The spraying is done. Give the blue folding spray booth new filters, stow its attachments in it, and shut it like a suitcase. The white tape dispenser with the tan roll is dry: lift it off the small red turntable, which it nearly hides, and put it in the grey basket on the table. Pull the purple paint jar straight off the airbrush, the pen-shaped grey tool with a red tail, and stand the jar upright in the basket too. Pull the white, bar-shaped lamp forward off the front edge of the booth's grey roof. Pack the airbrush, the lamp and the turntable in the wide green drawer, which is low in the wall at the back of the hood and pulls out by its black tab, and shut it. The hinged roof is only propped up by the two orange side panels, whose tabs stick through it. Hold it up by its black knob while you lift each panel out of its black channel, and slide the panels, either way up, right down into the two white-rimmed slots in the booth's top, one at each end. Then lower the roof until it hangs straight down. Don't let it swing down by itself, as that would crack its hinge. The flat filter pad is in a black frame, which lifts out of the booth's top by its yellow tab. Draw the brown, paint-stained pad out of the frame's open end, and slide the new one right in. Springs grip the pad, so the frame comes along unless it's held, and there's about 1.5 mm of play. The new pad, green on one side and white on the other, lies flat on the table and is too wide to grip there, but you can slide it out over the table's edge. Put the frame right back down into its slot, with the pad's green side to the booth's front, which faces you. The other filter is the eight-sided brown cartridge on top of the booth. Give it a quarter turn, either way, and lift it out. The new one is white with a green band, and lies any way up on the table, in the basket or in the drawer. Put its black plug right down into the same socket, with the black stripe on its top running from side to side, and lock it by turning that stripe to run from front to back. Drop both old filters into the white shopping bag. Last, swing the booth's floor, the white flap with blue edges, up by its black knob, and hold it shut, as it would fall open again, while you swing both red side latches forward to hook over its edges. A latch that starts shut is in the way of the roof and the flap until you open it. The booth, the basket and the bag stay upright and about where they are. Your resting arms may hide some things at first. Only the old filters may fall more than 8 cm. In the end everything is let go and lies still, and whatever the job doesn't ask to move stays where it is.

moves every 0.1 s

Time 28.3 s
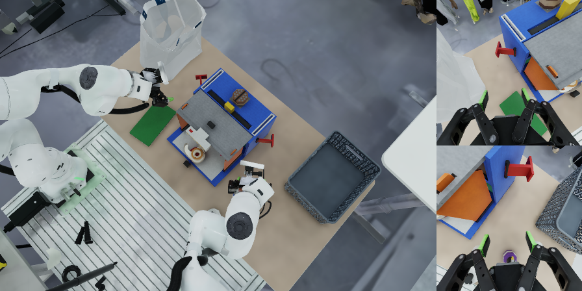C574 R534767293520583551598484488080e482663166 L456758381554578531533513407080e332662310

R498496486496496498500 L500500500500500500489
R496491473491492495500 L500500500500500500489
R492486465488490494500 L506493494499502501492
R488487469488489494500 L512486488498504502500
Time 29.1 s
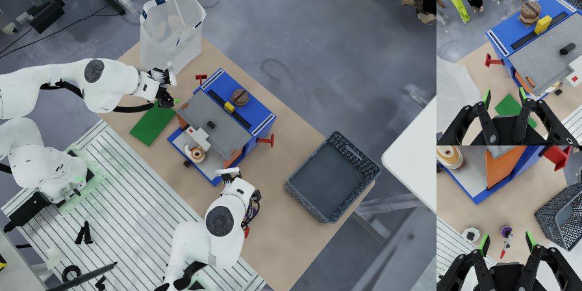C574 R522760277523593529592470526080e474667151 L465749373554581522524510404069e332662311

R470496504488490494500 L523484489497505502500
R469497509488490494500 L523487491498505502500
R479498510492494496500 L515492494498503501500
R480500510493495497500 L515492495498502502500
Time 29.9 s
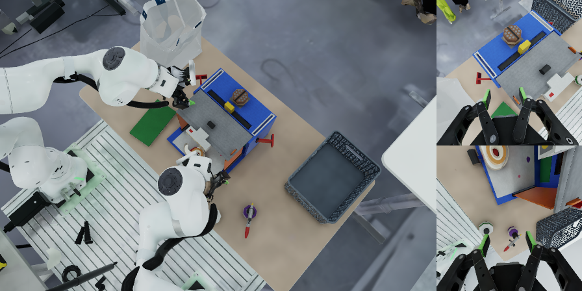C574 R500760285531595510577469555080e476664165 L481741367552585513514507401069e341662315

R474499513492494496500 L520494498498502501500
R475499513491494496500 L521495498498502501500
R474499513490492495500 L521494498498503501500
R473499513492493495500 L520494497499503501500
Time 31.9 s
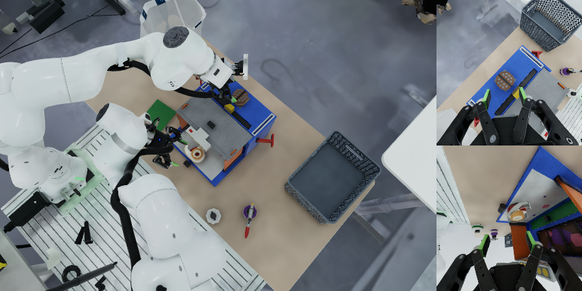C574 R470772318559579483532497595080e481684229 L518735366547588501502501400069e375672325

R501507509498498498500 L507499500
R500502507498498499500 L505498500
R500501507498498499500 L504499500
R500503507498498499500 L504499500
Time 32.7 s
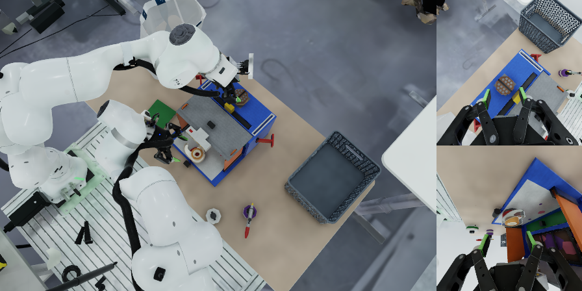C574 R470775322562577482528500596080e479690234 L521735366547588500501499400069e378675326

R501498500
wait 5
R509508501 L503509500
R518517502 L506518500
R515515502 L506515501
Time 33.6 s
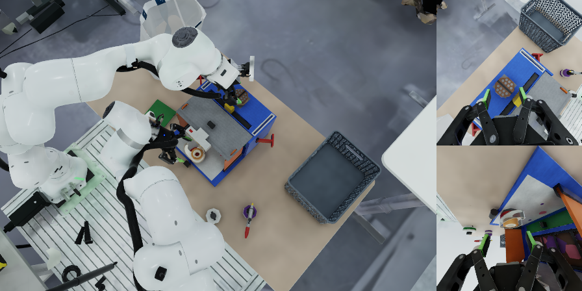C574 R475779323562576482528500596080e480690234 L523739366547588499500499400069e379675327

R512513501 L504510501
R509510501 L501507500
R512514500 L502511500
R511512501 L503510501
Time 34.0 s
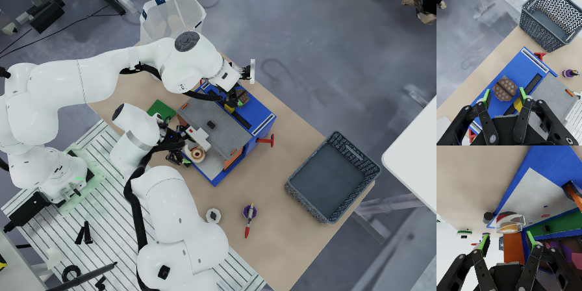C574 R479783323562576482528500596080e482690235 L523743366547588499500499400069e381676327

R506509500 L502507501
R505507499 L501506500
R505507499 L501506500
R505507499 L501506500
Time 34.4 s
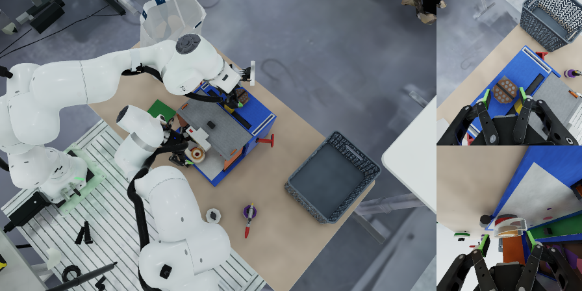C574 R482786323562576482527500596080e483690235 L524746366547588499500499400069e381677327

R504506499 L501506500
R504506499 L501506500
R503504499 L501505500
R502503500500499500460 L501502500501500500460
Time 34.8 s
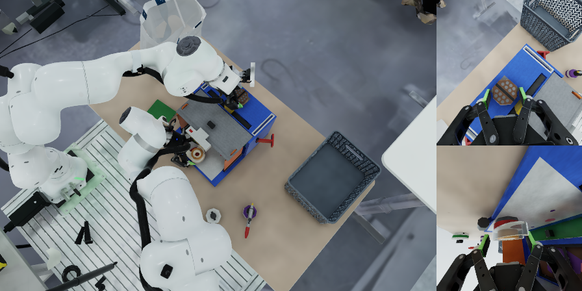C574 R483788322562576482527500596079e484690235 L524748366547588499500499400068e382677327

R500501500500499500460 L501500500501500500460
R500500500500500500460 L500500501501499500460
R499501500500500501460 L500501501500499500460
R499501500500500501460 L500501501500500500460
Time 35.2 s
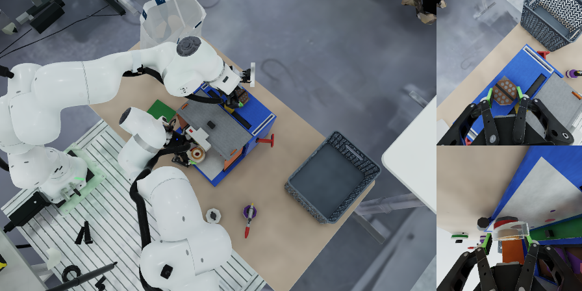C574 R483788322563576482527500596071e484690235 L524747366547588500501499400056e382677327

R499501500500500501460 L500501500500500500460
L500501500500500500460
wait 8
R497493498 L500501500500494500490
R493486495 L500501501500488500490
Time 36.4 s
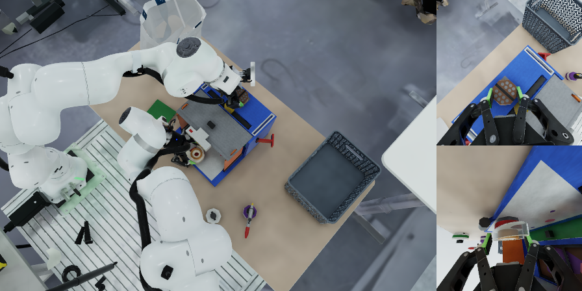C574 R482787322561577482527501596071e484689234 L524747366547588502507499400056e382677327

R486481488500498500490 L500501501501484501490
R482481482500497499490 L499501501501482501490
R479485476500496499490 L499501501501483500490
R480486475500496500490 L499501502501484500490
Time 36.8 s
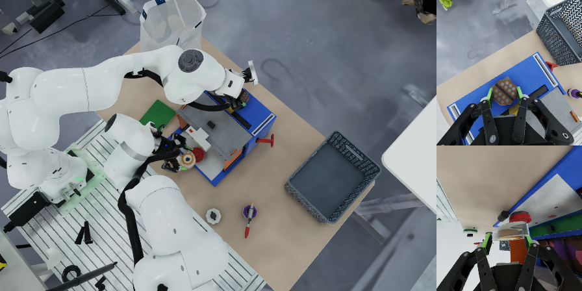C574 R474781314562577485522501598071e482683227 L524747366545588514531499405056e382677323

R488490483 L499501502501489500490
R492489481500497500490 L499501501501488501490
R492489476500495501490 L499501502500484501490
R494489481501496500490 L500501501501489501490
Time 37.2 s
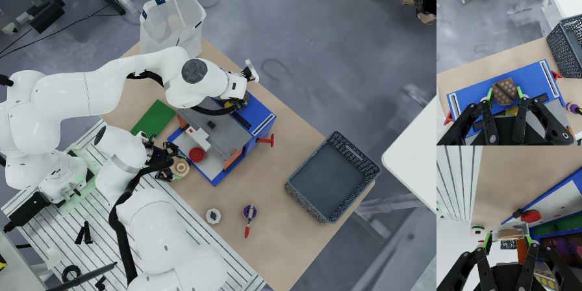C574 R469777305561578489516501599071e481676219 L524747366541588523548500413056e383677321

R506488482501496500490 L499501501501489501490
R515492481499495501490 L499501502500484500490
R525491477500494502490 L499501502501483501490
R527488478501494501490 L499501501500485501490
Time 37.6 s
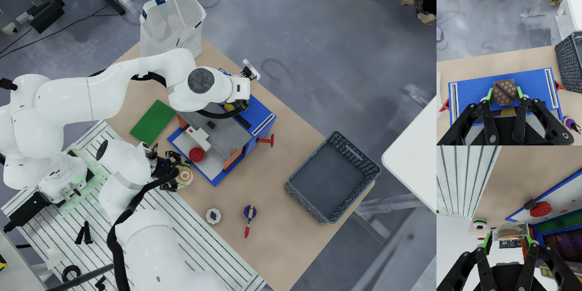C574 R475773296561579493509502600071e481669205 L524747366536588531566499425056e385678319

R525493485500496501490 L499501501500489501490
R526495486500496501490 L499501502501489501490
R527493486500495501490 L499501502500486501490
R527492486500496500490 L499501502501488501490
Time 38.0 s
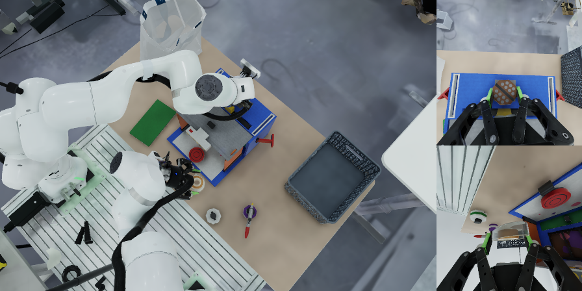C574 R486771290560580497503502600071e480665191 L524747366530588537578499437056e388680317

R525493485500496501490 L499501502500488501490
R527493486500495501490 L498501502500486501490
R527492486501495501490 L499501502501488501490
R526492486500496501490 L499501502501488501490
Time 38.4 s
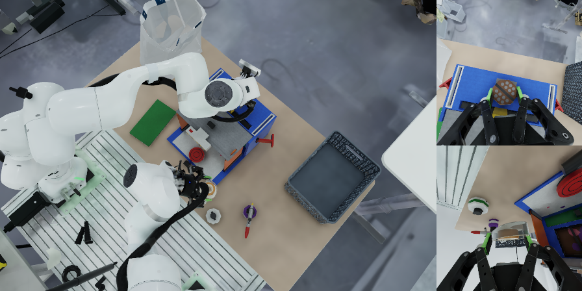C574 R497769284559581500496502600071e478663178 L523747366523588541588500452056e392683315

R527493487500496501490 L498501502500486501490
R527493489500496501490 L499501502500488501490
R527493489500495500490 L498501502500488501490
R529492489500495500490 L498501502500486500490
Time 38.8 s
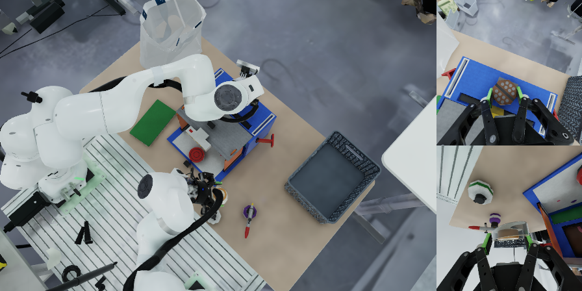C574 R508767279557582503490503599071e477663168 L523747366515588545595499469056e396687314

R529491492501495501490 L498501502500488501490
R528491493500495501490 L498501502500488502490
R530491493500495500490 L498501502500486501490
R529491495500496500490 L499501502500488501490
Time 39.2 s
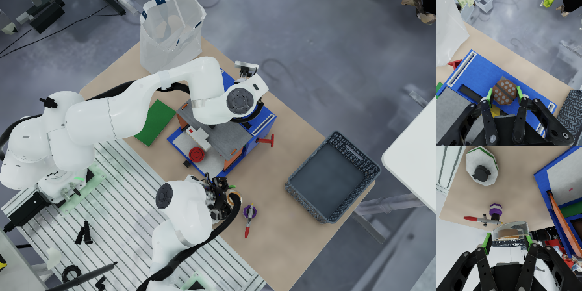C574 R520764275556583507484502599071e476664161 L523747366506588547599500487056e401693313

R530492496500496501490 L499501502500489501490
R531491498500495501490 L499501502499489500490
R530491498500495500490 L499501502500491501490
R529491499500496500490 L499495502500496501490
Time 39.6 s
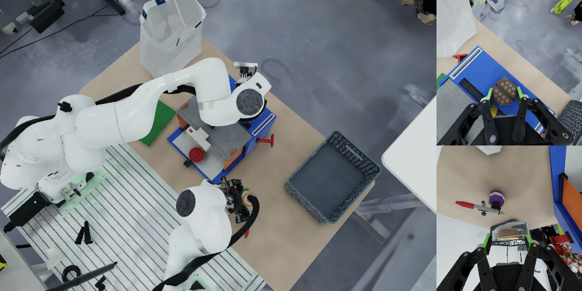C574 R532762274554584510478502597071e477665158 L523747366500588548600500500056e406699314

R530490501500496500490 L499489502
R531490502500496501490 L499486502
R531491503500496501490 L498484502
R530491506500495500490 L499485502
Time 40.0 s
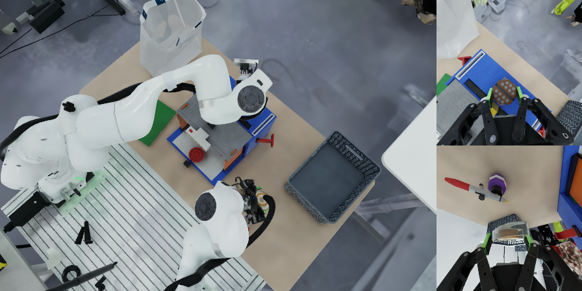C574 R544759275552585514472501596071e479665158 L523743367499588548600501500056e406701315

R531491506500496500490 L500486500
R530492506499496500490 L491485511
R531490507499496500490 L482484521
R531490506500497500490 L480484523
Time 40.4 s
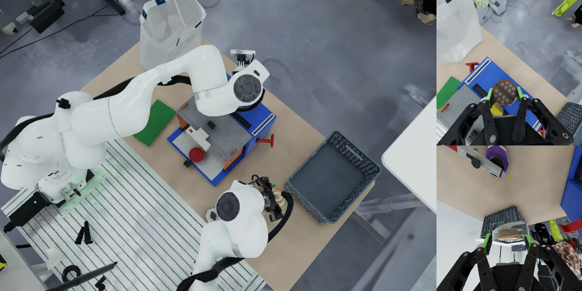C574 R555756277550585516468502595071e482664161 L520738371499588548600501501056e405698316

R528493506500497501490 L481484519
R524493507500496501490 L481486520
R528491507499496501490 L478483525
R520494504 L484487517
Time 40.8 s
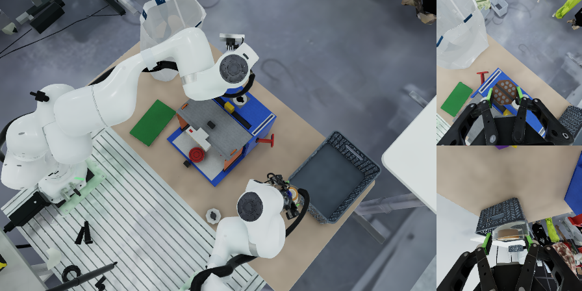C574 R567753279548586518463501593071e486663165 L511730381499588547600501501056e397689318

R519494506500498500490 L486489516
R522493507500497500490 L483488519
R531493507500497500490 L477482526
R521495506 L483486517
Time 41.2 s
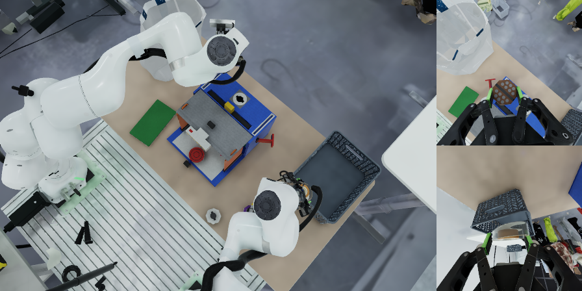C574 R577751281547586520460500592071e489663170 L503725389499588547600501501056e392684320

R518496507499498500490 L486491516
R522495508499498501490 L483490520
R530494510499498501490 L476485527
R521496509 L482488518
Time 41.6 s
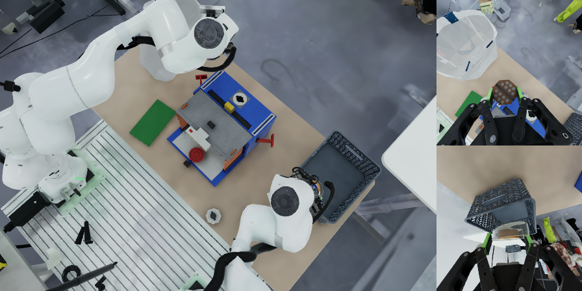C574 R586750284546586521458501591071e493663176 L496721398499588547600501501056e387680322

R517496509500498500490 L485494516
R521496510 L482494521
R529497512500498500490 L475490528
R520498510 L482491519
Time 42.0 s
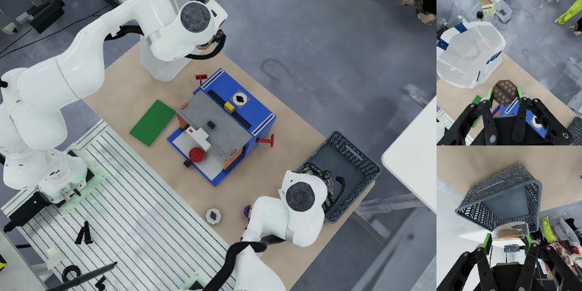C574 R594750288545586522456500590071e497664182 L488718407499588547600501501056e382677324

R517498510 L485496516
R521497511 L482497521
R528498515499499500490 L475494529
R520499512 L482494519
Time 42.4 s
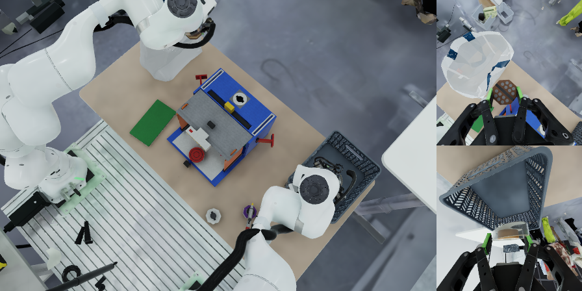C574 R603750293545587522455500589071e501665189 L480717416499588547600501501056e378674326

R517498511 L485499516
R520498511 L482501520
R527499515 L475499529
R519500512 L483497518
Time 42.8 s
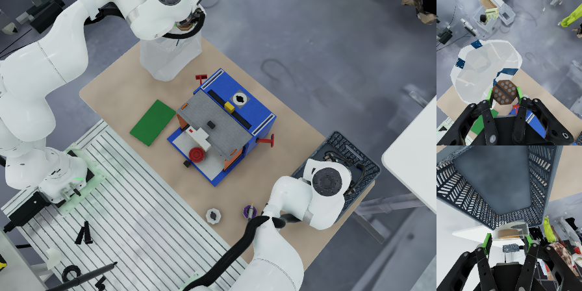C574 R611750298545587523455500589071e505668197 L472718425499588548600501501056e374673327

R516499511 L486500516
R518498512 L482502520
R523500514 L477501526
R518500512 L483499518
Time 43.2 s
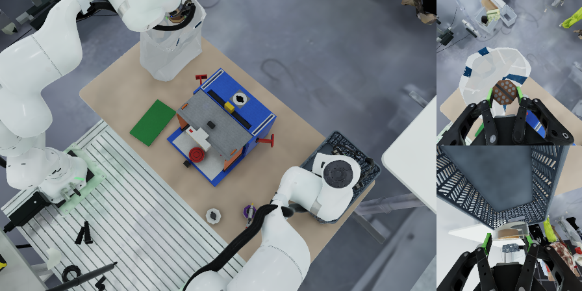C574 R618751303545587522455500589071e509671203 L465719434499588548600501501056e371672329

R512499509 L489499512
R510497507 L491500511
R509499507 L491500511
R508499506 L493499508
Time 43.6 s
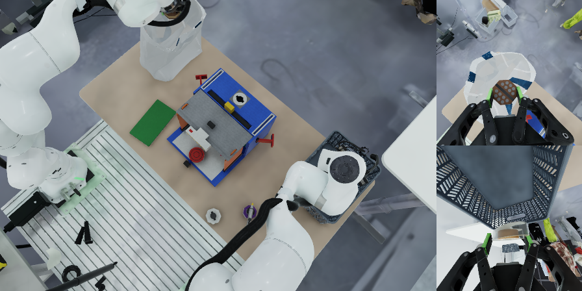C574 R622751305545587522455500589071e512674207 L461719439499588548600501501056e370671330

R506498505 L494499505
R506498504 L495499505
R505499504 L495499505
R505499504e508503500 L495498505
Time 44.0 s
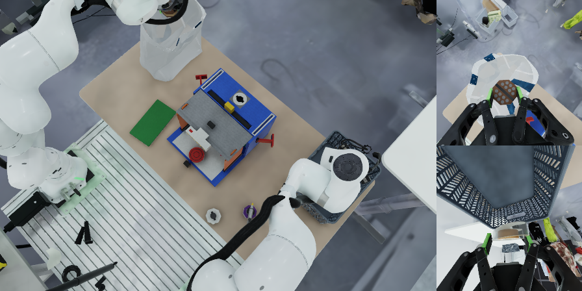C574 R624751307545587523455500589071e513675208 L459720441499588548600501501056e370671331

R505498504e509503499 L495498505
R505497502 L496498503
R502498502 L498498501
R499499502
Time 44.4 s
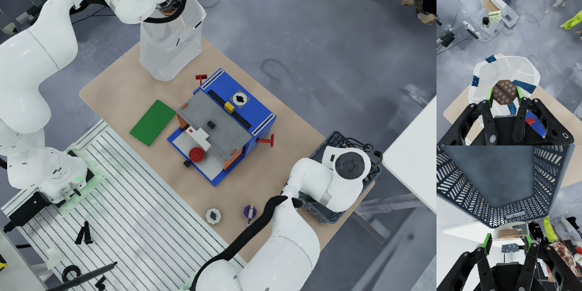C574 R625751308544587523455500589071e515676208 L458720442499588548600501501056e369671331

R501498500
R501498500
R501498500
hold
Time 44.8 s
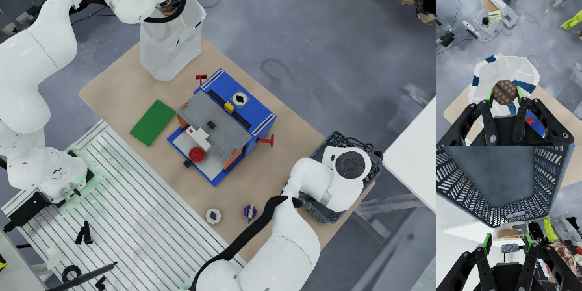C574 R625751308545587522455500589071e515676208 L458719442499588548600501500056e369671331

hold
hold
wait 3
R500515500 L500500500500500500517
R500530499500499500490 L500500500500500500517
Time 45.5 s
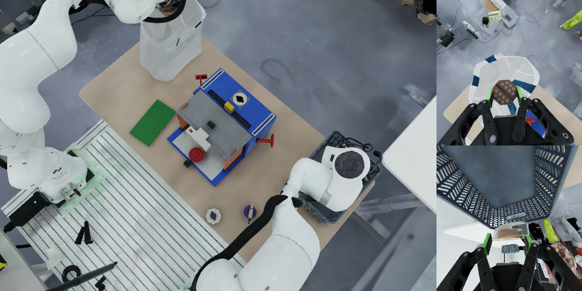C574 R625755308544587522454501589071e516676209 L458719442499588548600501500059e369671331

R500526500 L500500500500500500517
R501523500 L500500500500500500511
R500525499
R500535500
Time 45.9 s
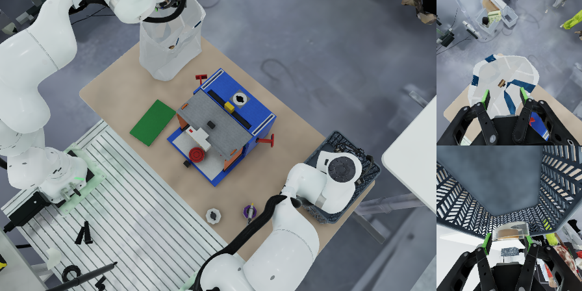C574 R625765307544587522454501589071e518678211 L458719442499588548600501500073e369671331

R501535501
R500531500e511508504
R499530499e511508503
R500533499 L494497492
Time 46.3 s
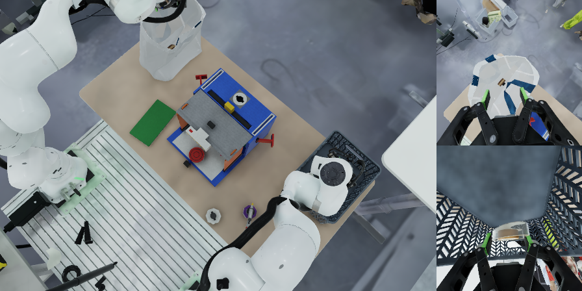C574 R625781307544587522454501589071e522683214 L457719442499588547600501500073e368671331

R500533500 L489494484
R499523502 L489494485
R501514501 L489495484500500499500
R501511500 L489496481
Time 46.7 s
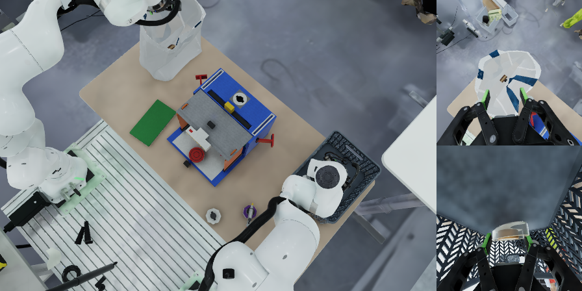C574 R625791307544587522454501589071e524686217 L453716435500588547600500500073e361667328

R500509500500500500514 L488494473498500498500
R500504501501500500510 L488494471497501497500
R499499500500500500510 L492499472496502496500
R499499499 L496502469496502495500
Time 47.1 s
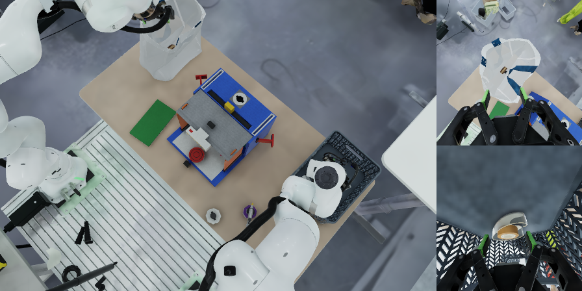C574 R625792308544587522454501589080e525687218 L449714423506591542600495498073e349664325

R499485499 L499504471495502494500
R500469499 L500505472495502494500
R499468499 L500504480496502495500
R498472500 L502504481496502496500
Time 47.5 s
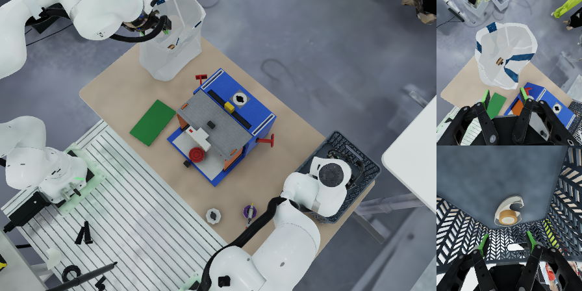C574 R626782307545587522454501589080e522683215 L449715413513592536599488496073e341663323

R499473501 L503505481495502495500
R500465500 L504505479495502495500
R498476499 L501503486497501496500
R496480499 L502504484496501496500
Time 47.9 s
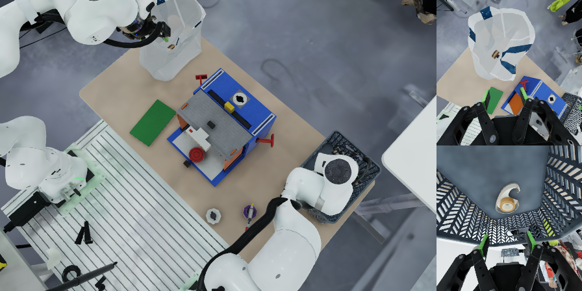C574 R625769307545587522454501589080e519679210 L450716405520594529598481494073e335663322

R495475498501501501500 L504506478495502494500
R494469497 L503506478495503495500
R482480491500505501493 L501505478495503494500
R473493488500508500493 L504505475494502494500
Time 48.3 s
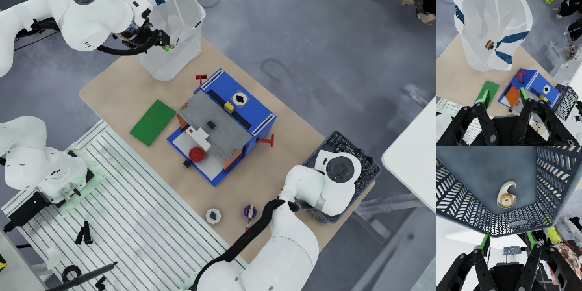C574 R621760305545587520459500591075e515675206 L451718395528594521596473492073e329663322

R475496488499507499495 L503505479495502495500
R475496486500507500500 L502505483496502495500
R474501484500509500500 L503505482496502495500
R467504483500510500500 L502506478495502495500
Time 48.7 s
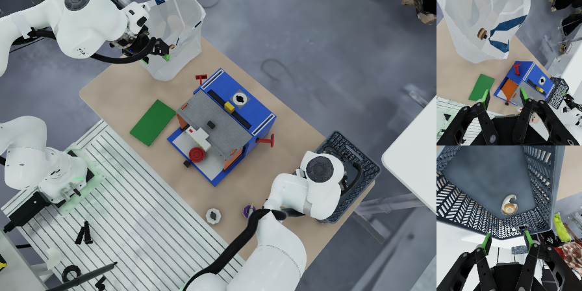C574 R610759299547587514471500596073e508670201 L452720386535593513593466492073e324664321

R477500489500507500500 L502503486496501496500
R480500488500506500500 L503503487496501496500
R475503486500508499500 L503505483496502496500
R465502483499510499500 L502505478495503495500
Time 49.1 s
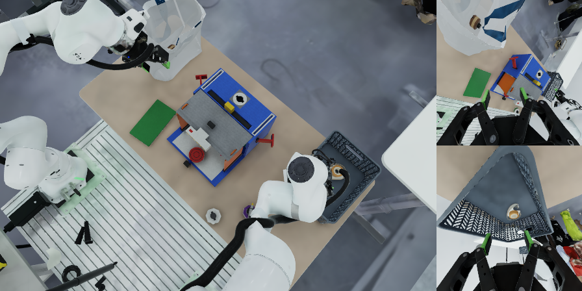C574 R599760294549587508482501598073e503667196 L453721379541591507591460492073e320665321

R476499489500507500500 L501503486497501496500
R480500489500506500500 L502503487497501496500
R475503486500508500500 L503505483496502495500
R465502482500510499500 L503506478494503494500
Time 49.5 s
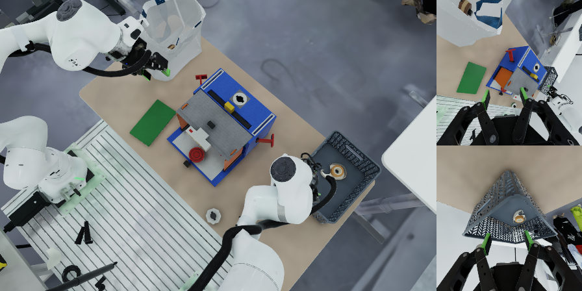C574 R589760288550587502494501600073e499665190 L454722372547589500588454492073e315666322

R477499489500506499500 L501504487496501496500
R480501489500506500500 L502503487497501497500
R475503487500509501500 L504503482496502496500
R464502483499510500500 L503505477494502494500
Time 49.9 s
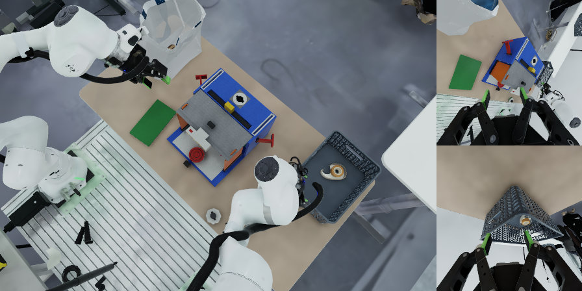C574 R578761283550587496506501600073e495664185 L455723365551586494585448492073e312667322

R475500489500506500500 L501504487496501496500
R479502490500506500500 L501504487497501496500
R475503487500509500500 L503503482496502496500
R464503485500511500500 L503505477495503495500
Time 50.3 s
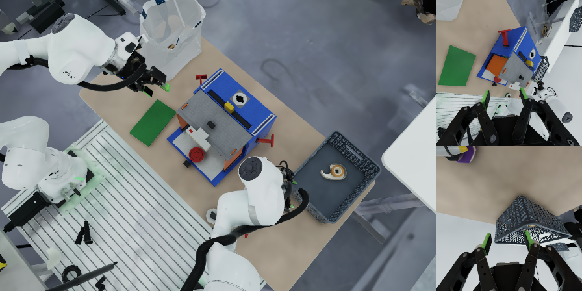C574 R567762278549587490519501598073e492663181 L455724358556582488582443493073e308669324

R475500490500507500500 L502504487496502496500
R479503491500507500500 L502503487496501496500
R473505490500510500500 L502504483495502495500
R462505488500511500500 L503505477495502494500
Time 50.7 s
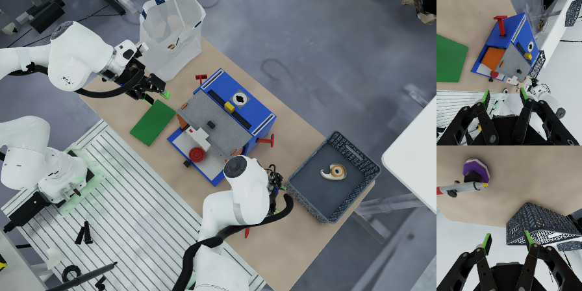C574 R556763273548586483532501595073e489663179 L456726351561577481578438495073e305670325

R476501492500507500500 L502504487497501496500
R480503492500508500500 L502504486497501497500
R473506492500512500500 L503503481495502496500
R464506492499512500500 L503505476494503494500
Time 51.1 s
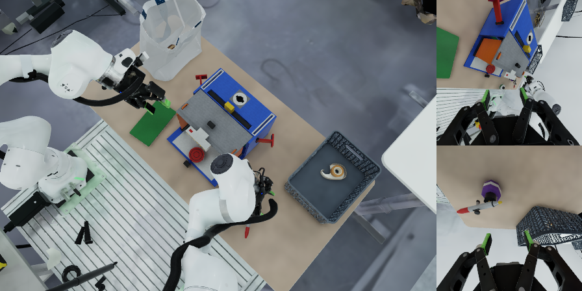C574 R545764270545586477546500589073e487663178 L457727343564573475574433497073e302672328

R465506494500513500500 L503506477494502493500
R468507494500514501500 L502505477494502494500
R470507496500511501500 L502505478495502495500
R469507497500512500500 L503504479494503494500
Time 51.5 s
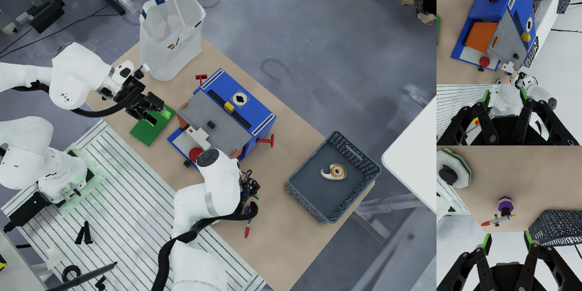C574 R533767267540586470560500580073e487663180 L458728335568566469569428499073e299674332

R468508497500514500500 L504504476493503493500
R472508499499512500500 L503505478494502494500
R472507499499512500500 L503505479495502495500
R469508497500514500500 L502505477494502494500
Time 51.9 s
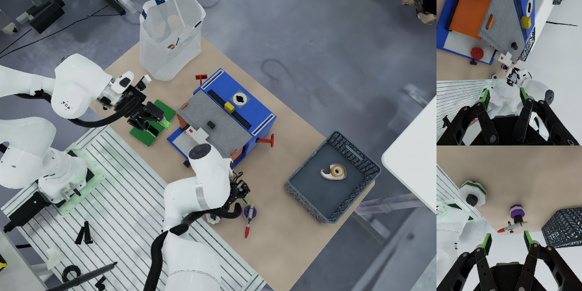C574 R519770266533586461576500565073e486663184 L459730324572556460562422504073e298678340

R471507499500511500500 L503505478494502495500
R473507499500510500500 L502505481495502495500
R476507498500512501500 L503502485496502496500
R475507498499510501500 L502503484496501496500
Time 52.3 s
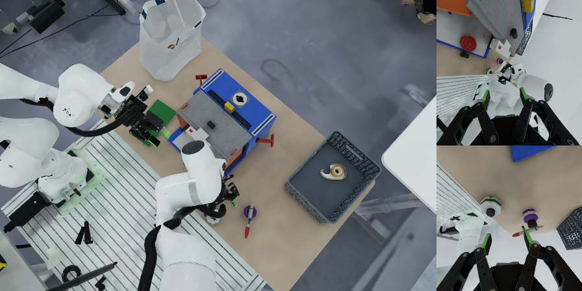C574 R508773265526586456586500551073e486664188 L460731316575548454557418507073e300681349

R482504499499507500500 L501504488497501497500
R486503500500506500500 L501503491497501497500
R488503500500505500500 L501503492497501498500
R488504499500504500500 L501503491498501498500
